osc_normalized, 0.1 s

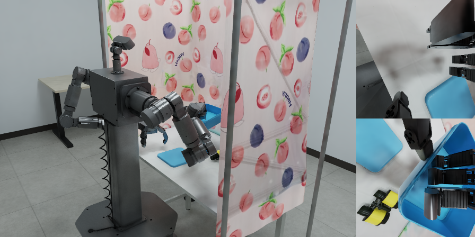R 477 -43 196, 14 17 -97, -98 -14 -17, 0, tips -60 -82 121, -59 -93 117, -31 -90 89, -6 -90 63. L 253 109 59, -18 -15 -97, 98 8 -20, 123, tips -62 50 146, -91 186 128, -72 216 121, -11 105 32. Camera -674 -1444 874, 55 76 -34, 81 -59 0

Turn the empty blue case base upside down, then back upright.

[-0.011, 0.009, -0.088, -0.006, -0.020, 0.029, 1.00, 0.000, 0.000, 0.000, 0.000, 0.000, 0.000, 0.000, 0.000, 0.000, 0.000, 0.000, 0.000, 0.000, 0.000, 0.000, 0.000, 0.000, 0.000, -0.92, 0.000, 0.000, 0.000, 0.000, 0.000, 0.000, 0.000, 0.000, 0.000, 0.000, 0.000, 0.000]
